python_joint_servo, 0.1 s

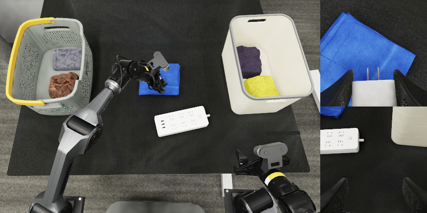R joints 24 18 -28 -12 57 14, 154 -313 202, 70 11 -70, 15 -99 -1, 69. L joints -26 146 -130 -25 52 43, 489 -47 70, 22 -53 -82, -89 -46 6, 47. Camera 36 -21 958, 35 -2 -94, -4 -100 0
right.servo_j([0.417, 0.315, -0.489, -0.214, 1.002, 0.244])
right.gripper.move(0.069)
left.servo_j([-0.451, 2.543, -2.270, -0.441, 0.905, 0.746])
left.gripper.move(0.047)

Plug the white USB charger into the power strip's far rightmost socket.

right.servo_j([0.516, 0.481, -0.508, -0.271, 0.906, 0.317])
right.gripper.move(0.070)
left.servo_j([-0.462, 2.492, -2.212, -0.428, 0.924, 0.585])
left.gripper.move(0.003)
